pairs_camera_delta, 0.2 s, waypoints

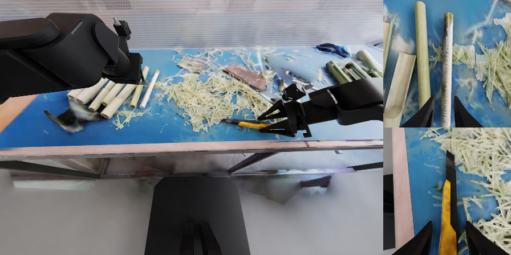R 221 -11 332, -66 26 71, 18 -86 48, 41. L -175 -154 355, 5 1 100, 100 8 -5, 24. Base. Camera 305, -1 -50 -86

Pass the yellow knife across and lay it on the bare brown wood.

R: position x=+0 y=+2 z=+3 grip=+1 | L: position x=+0 y=-3 z=-5 rotation rx=-0.1 ry=+0.0 rz=+0.0 grip=-1
